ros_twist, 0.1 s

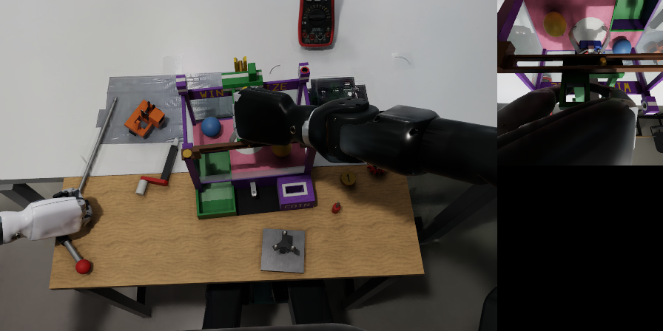R 533 -15 192, 59 3 -81, -6 100 0, 15, tips -6 91 167, -6 133 175, -16 97 119, -34 98 119, -51 98 109. L 465 353 9, 77 -6 -63, -24 -95 -20, 31, tips -14 92 170, -15 148 177, 1 103 122, 22 107 121, 38 110 118. Camera 149 -7 872, 40 1 -92, -3 -100 -3

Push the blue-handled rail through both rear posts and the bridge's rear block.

right_twist: {linear: {x: 0.000, y: 0.000, z: 0.000}, angular: {x: 0.00, y: 0.00, z: 0.00}}
right_gripper: {position: 0.000}
right_thumb: {thumb_x: 0.000, thumb_y: 0.000, thumb_z: 0.000}
right_index: {index_x: 0.000, index_y: 0.000, index_z: 0.000}
right_middle: {middle_x: 0.000, middle_y: 0.000, middle_z: 0.000}
right_ring: {ring_x: 0.000, ring_y: 0.000, ring_z: 0.000}
right_little: {little_x: 0.000, little_y: 0.000, little_z: 0.000}
left_twist: {linear: {x: 0.003, y: 0.010, z: 0.009}, angular: {x: 0.00, y: 0.00, z: 0.00}}
left_gripper: {position: 0.000}
left_thumb: {thumb_x: 0.000, thumb_y: 0.000, thumb_z: 0.000}
left_index: {index_x: 0.000, index_y: 0.000, index_z: 0.000}
left_middle: {middle_x: 0.000, middle_y: 0.000, middle_z: 0.000}
left_ring: {ring_x: 0.000, ring_y: 0.000, ring_z: 0.000}
left_little: {little_x: 0.000, little_y: 0.000, little_z: 0.000}
